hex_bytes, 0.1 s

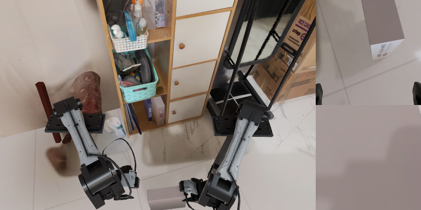R 125 1092 293, -70 71 -5, -8 -1 100, 50. L -114 1003 307, 63 77 1, -6 6 -100, 94. Camera 1206, 0 80 61, 100 0 0

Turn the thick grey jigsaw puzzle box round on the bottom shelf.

8047FC803800800800EA2800800800800800800075
